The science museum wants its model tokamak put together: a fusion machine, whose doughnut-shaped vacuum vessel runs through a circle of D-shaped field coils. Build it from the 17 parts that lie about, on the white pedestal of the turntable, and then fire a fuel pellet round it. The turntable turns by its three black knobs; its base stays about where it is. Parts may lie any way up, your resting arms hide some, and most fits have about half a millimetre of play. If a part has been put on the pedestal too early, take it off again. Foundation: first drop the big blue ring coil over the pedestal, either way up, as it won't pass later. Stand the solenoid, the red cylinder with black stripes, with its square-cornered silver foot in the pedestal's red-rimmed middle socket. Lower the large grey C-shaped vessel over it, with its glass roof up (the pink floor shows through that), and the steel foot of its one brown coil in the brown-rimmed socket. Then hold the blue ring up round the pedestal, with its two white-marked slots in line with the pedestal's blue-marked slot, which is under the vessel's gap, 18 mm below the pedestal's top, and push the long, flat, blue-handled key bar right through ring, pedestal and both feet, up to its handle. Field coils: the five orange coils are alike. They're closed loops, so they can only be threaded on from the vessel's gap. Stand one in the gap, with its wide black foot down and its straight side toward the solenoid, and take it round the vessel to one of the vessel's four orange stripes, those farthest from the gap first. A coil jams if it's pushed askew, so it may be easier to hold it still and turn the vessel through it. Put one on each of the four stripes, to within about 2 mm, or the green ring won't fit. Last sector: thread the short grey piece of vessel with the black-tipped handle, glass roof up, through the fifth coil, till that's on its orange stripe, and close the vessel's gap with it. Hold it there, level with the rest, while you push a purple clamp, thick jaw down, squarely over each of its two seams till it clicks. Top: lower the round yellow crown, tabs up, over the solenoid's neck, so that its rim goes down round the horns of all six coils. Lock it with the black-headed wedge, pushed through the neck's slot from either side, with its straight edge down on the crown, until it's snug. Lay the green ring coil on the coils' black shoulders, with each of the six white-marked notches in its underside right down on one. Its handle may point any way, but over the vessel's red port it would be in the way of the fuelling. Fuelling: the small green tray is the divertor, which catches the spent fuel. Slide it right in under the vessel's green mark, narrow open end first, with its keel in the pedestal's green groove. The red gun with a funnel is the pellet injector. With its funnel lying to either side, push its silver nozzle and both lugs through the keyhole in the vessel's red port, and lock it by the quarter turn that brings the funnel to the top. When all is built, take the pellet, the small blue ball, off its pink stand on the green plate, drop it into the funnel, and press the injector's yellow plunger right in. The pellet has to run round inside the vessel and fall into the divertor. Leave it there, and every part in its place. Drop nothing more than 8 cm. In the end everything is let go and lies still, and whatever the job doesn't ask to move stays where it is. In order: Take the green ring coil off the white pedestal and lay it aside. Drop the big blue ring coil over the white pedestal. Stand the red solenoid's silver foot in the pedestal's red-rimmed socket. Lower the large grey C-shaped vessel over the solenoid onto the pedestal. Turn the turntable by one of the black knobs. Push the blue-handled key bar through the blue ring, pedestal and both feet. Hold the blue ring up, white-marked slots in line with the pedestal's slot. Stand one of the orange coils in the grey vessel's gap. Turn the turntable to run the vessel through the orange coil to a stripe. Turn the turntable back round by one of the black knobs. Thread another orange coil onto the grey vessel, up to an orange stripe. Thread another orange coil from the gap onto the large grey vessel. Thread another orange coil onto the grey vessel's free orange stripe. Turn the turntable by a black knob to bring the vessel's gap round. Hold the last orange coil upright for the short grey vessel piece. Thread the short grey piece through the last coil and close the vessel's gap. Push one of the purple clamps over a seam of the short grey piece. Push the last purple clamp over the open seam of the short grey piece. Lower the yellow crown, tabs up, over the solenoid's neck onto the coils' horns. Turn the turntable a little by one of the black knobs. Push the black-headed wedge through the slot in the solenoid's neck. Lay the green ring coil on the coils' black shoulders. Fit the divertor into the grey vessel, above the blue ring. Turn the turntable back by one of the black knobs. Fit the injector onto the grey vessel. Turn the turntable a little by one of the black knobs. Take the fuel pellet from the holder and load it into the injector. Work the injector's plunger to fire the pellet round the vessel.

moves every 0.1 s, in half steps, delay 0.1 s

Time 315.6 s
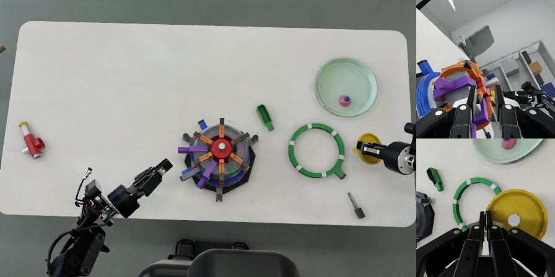C578 R598805312458582539412452506005e622726231 L474789297577497564527411463025e406767204

R455478490497502522495 L506468490521508513500
R453480490497504522495 L509466488521508511500
R441474489495504528495 L513462483525510513500
R455480488497502520495e502488500 L509468486519510511500e473478513
